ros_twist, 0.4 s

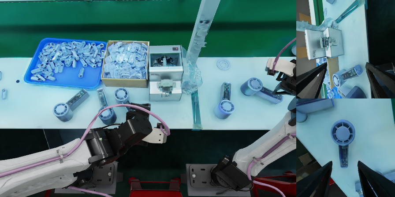R 312 -465 96, 6 14 -99, 90 -44 -1, 57. L 184 19 91, 62 -39 -68, -71 8 -70, 90. Camera -5 -1 704, 39 2 -92, 2 -100 -2

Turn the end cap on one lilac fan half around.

right_twist: {linear: {x: -0.007, y: 0.003, z: -0.127}, angular: {x: 0.01, y: 0.01, z: 0.00}}
right_gripper: {position: 0.056}
left_twist: {linear: {x: 0.002, y: 0.000, z: 0.002}, angular: {x: 0.00, y: -0.01, z: 0.00}}
left_gripper: {position: 0.090}
